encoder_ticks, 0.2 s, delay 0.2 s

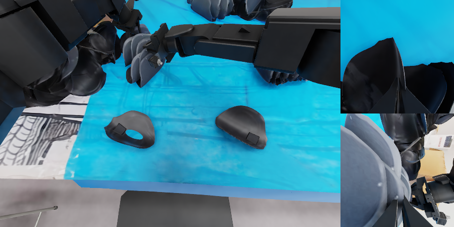R joints -73 13 97 -66 16 7 -10, 687 109 110, 38 84 -40, 15 37 92, 5. L joints 75 -13 -75 22 80 -24 -56, 809 154 83, 32 -37 -87, -51 -84 16, 1. Torso joints 100. Base. Camera 217 25 451, 50 0 -86, 0 -100 0
1218,2196,3146,1300,2233,2125,1931,5,2897,1895,1195,2303,2959,1774,1410,1,100,0,0,2048

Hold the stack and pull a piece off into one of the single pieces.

1219,2194,3152,1301,2232,2133,1925,6,2900,1893,1196,2316,2960,1773,1399,0,100,0,0,2048
